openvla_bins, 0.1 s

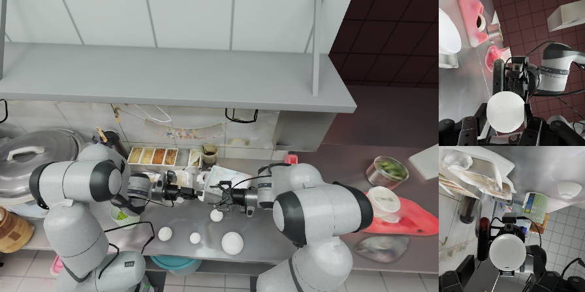R -45 234 1039, -98 0 21, -9 90 -43, 76. L -87 235 1046, 100 8 -1, 3 -45 -89, 50. Camera 1144, 2 -65 -76

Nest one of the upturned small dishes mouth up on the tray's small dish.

128 128 128 128 128 128 220 128 128 128 128 128 128 30
